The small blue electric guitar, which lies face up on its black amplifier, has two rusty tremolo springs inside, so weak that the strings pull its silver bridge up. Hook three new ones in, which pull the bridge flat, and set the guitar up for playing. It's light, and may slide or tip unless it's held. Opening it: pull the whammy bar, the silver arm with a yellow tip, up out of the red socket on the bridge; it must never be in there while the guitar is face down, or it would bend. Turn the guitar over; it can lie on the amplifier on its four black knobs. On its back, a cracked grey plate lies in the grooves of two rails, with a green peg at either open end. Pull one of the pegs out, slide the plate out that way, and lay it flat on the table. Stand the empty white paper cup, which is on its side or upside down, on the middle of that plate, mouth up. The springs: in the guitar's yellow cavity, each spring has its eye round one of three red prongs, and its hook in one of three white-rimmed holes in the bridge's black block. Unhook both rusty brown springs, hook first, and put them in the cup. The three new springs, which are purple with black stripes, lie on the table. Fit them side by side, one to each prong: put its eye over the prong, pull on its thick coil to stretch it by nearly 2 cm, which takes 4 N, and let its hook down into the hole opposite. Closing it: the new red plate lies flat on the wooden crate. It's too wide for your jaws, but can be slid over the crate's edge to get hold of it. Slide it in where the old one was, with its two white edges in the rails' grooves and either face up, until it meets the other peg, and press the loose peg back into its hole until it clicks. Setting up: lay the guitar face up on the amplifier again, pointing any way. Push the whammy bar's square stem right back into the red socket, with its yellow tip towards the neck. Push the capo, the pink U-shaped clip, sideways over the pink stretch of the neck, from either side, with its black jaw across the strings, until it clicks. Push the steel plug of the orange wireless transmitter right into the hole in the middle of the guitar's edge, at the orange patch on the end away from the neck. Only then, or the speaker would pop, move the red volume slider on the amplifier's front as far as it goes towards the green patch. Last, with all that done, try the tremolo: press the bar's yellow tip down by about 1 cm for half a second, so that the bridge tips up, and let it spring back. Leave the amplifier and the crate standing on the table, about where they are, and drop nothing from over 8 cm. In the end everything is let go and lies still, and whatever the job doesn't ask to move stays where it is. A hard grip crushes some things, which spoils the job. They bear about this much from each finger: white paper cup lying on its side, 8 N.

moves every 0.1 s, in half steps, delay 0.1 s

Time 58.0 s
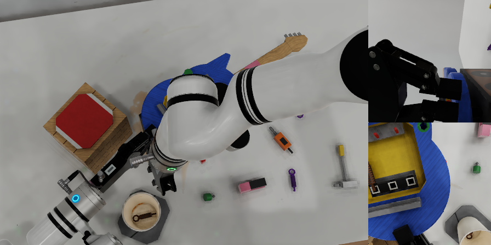C573 R489717293483599498536504407017e545604294 L487722313570500571500600500018e426675230

R539466618509484489500
R541486619509482489500
R535514598507486489500
R525534577507488491500
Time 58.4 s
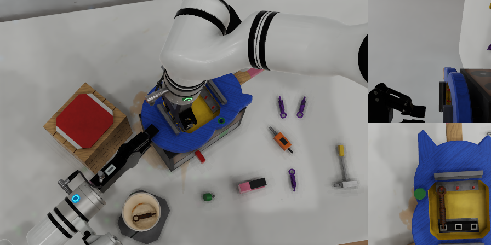C573 R497711318491600505551508414017e549606296 L487722313570500571500600500018e426675230

R516534542503492494500
R510524521500498496500
R503510506
R500504498
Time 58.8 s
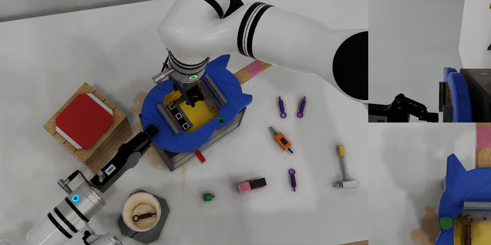C573 R500716328495600507555509417017e546613296 L487722313570500571500600500018e426675230

hold
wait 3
R500510498
R500520498
R500526498
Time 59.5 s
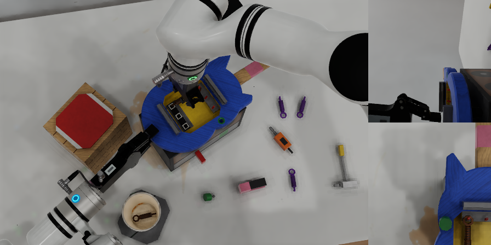C573 R500717327495600507555508417017e545614296 L487722313570500571500600500018e426675230

R500528498
R500526500
R500522500
R500514500
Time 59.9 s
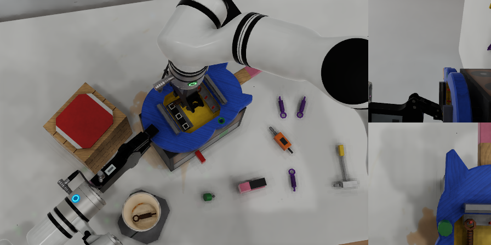C573 R500722327495600507555508417017e545617296 L487722313570500571500600500018e426675230

R500510500
R500504500
hold
hold
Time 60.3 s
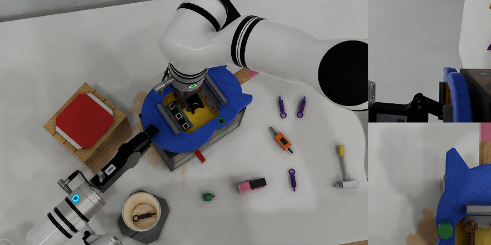C573 R500724327495600507555508417017e544618296 L487722313570500571500600500018e426675230

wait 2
R500500502500500500483
R500500502500500500483
R500500500500500500493
R500500500500500500493
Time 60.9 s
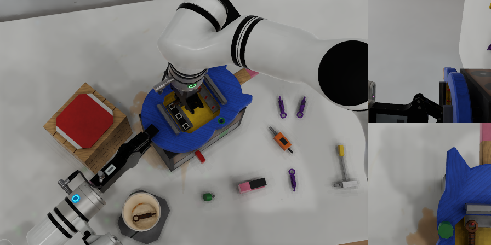C573 R500724327495600507555508417008e545618296 L487722313570500571500600500018e426675230

R500500500500500500493
R498500500
R498500498
R496498498496500504493
R494496497493500509493
R496494498491502513493
R498492500488502517493
R500492502488504517493
